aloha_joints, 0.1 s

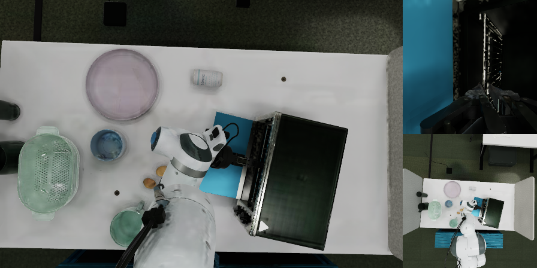R joints 12 38 -7 -123 -59 116 68, 439 -200 83, -18 -86 -47, -9 -47 88, 12. Camera 504 28 935, 4 -2 -100, 2 -100 3
[0.209, 0.656, -0.130, -2.151, -1.036, 2.018, 1.180, 0.14]

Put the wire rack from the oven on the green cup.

[0.286, 0.683, -0.119, -2.081, -0.989, 1.852, 1.180, 0.00]
